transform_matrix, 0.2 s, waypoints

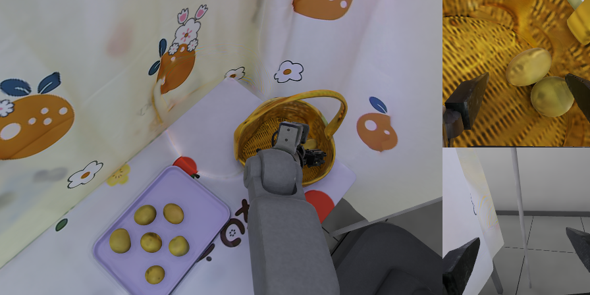R 424 -335 203, 93 26 -28, 26 -96 -1, 88. L 509 10 52, 5 -68 -73, -91 -33 25, 77. Camera 449 386 753, 28 -29 -91, -72 -69 -1
right matrix: 0.272 0.263 0.925 0.424 0.062 -0.965 0.256 -0.335 0.960 -0.013 -0.279 0.203; gripper: 0.088
left matrix: 0.413 -0.909 0.051 0.509 -0.652 -0.334 -0.681 0.010 0.636 0.248 -0.730 0.052; gripper: 0.077

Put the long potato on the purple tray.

left matrix: 0.411 -0.910 0.050 0.511 -0.652 -0.332 -0.682 0.000 0.637 0.248 -0.730 0.041
